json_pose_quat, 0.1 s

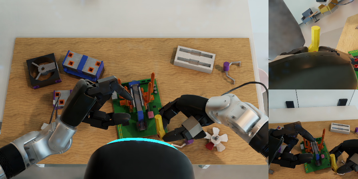R 200 -41 125, -65 75 -11, 67 50 -55, 18, tips -30 72 134, -28 97 126, -56 40 57. L 225 39 222, 0 -98 -17, 75 -11 66, 29, tips 2 64 132, 5 101 134, 43 42 57. Camera 0 0 859, 38 4 -92, 9 -100 -1
{"right": {"position": [0.200, -0.041, 0.125], "rotation": [0.661, -0.494, -0.559, -0.088], "gripper": 0.018, "thumb": [-0.030, 0.072, 0.134], "index": [-0.028, 0.097, 0.126], "middle": [-0.056, 0.040, 0.057]}, "left": {"position": [0.225, 0.039, 0.222], "rotation": [0.587, 0.699, 0.314, -0.262], "gripper": 0.029, "thumb": [0.002, 0.064, 0.132], "index": [0.005, 0.101, 0.134], "middle": [0.043, 0.042, 0.057]}}

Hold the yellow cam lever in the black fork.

{"right": {"position": [0.198, -0.047, 0.118], "rotation": [0.672, -0.507, -0.539, -0.031], "gripper": 0.000}, "left": {"gripper": 0.035, "thumb": [0.002, 0.065, 0.132], "index": [0.005, 0.100, 0.134]}}
